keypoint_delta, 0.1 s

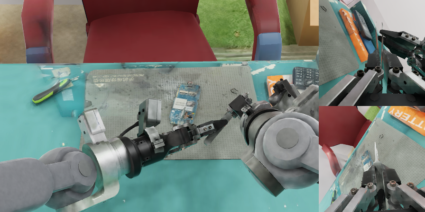R 138 737 703, -12 58 81, 66 65 -37, 12. L 111 750 678, 87 10 49, 35 -82 -45, 8. Camera 844, 0 72 69, 100 0 0

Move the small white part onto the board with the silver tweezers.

R500500500509508495492492505 L500501499499503502503496498
